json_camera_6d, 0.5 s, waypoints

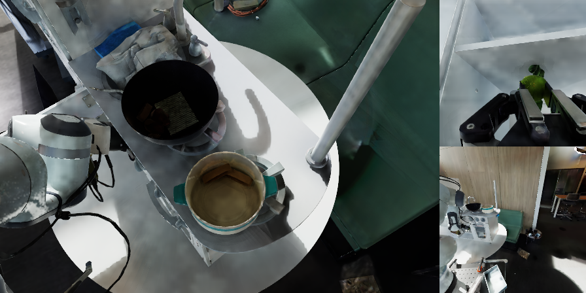R -185 -24 915, 68 1 73, -44 -80 41, 30. Camera 805, -1 -45 -89
{"arm": {"position": [-0.185, -0.024, 0.915], "rotation": [-0.590, 0.598, 0.543, -0.435, -0.802, 0.410], "gripper": 0.030}}

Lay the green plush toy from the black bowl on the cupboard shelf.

{"arm": {"position": [-0.186, -0.021, 0.916], "rotation": [-0.591, 0.596, 0.543, -0.435, -0.803, 0.408], "gripper": 0.058}}
